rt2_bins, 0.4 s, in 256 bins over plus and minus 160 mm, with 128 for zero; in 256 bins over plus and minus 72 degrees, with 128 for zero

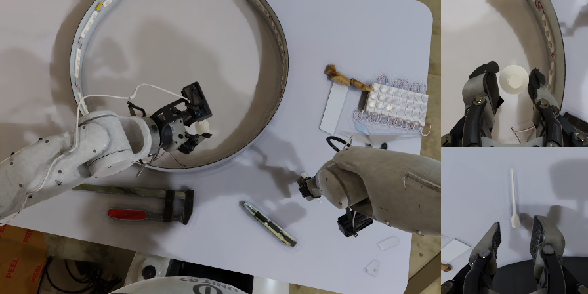R 329 -200 46, 2 2 -100, -64 77 0, 36. L 398 81 117, 41 -57 -71, -81 -58 0, 33. Camera 220 3 897, 18 3 -98, 19 -98 0

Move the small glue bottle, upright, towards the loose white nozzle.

0 128 128 128 128 128 128 179 127 126 135 128 128 128 255
